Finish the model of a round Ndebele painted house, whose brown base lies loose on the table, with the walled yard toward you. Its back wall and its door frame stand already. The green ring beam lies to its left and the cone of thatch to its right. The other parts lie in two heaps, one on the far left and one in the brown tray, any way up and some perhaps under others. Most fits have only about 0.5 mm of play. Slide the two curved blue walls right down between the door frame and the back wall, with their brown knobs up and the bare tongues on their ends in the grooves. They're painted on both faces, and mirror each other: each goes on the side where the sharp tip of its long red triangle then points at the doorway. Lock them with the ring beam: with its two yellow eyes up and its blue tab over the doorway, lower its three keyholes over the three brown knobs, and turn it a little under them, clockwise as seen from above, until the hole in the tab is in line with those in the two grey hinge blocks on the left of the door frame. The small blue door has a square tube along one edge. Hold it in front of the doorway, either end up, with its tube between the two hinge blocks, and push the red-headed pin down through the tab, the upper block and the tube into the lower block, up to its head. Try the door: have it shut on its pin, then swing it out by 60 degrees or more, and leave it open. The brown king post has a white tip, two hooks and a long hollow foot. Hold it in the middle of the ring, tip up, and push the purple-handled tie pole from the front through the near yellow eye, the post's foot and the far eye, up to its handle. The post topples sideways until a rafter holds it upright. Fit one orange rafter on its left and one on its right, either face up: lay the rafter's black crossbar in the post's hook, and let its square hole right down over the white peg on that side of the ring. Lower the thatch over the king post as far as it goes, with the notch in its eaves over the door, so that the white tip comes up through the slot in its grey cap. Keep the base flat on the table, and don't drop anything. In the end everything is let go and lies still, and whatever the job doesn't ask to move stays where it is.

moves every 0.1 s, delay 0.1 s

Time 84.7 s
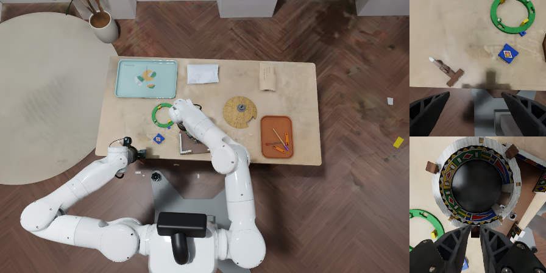C574 R472824352501600500545499411012e519728298 L411818322501595531600500498075e360733247

R500508499
R500508499
R500505499
R500503499
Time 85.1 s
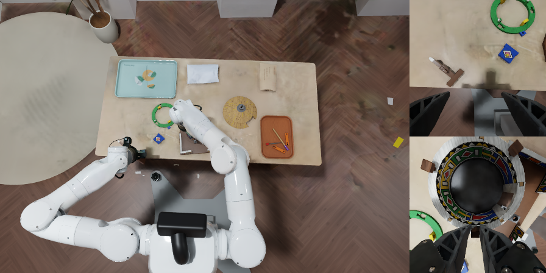C574 R472826352501600500545499411012e519730298 L411818322501595531600500498075e360733247

R500503499
R501503499
R501503499
R501503499
R501503499
R501503499
R501503499
R501503499
R501503499
R501503499
R501503499
R501503499500500500514 L502501502500499500500
R501503499 L504502505500498500500
